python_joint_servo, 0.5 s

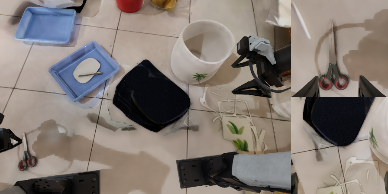R joints -33 101 82 -85 -25 -101, 263 -312 265, 4 46 -89, 91 -38 -15, 98. L joints 54 104 45 -31 0 38, 151 441 84, 0 -1 -100, 28 -96 0, 45. Camera 115 -1 621, 30 -9 -95, -11 -99 6
right.servo_j([-0.568, 1.756, 1.428, -1.478, -0.429, -1.758])
right.gripper.move(0.098)
left.servo_j([0.950, 1.817, 0.787, -0.547, 0.001, 0.670])
left.gripper.move(0.045)

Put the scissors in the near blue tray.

left.servo_j([0.975, 1.811, 0.767, -0.533, -0.004, 0.719])
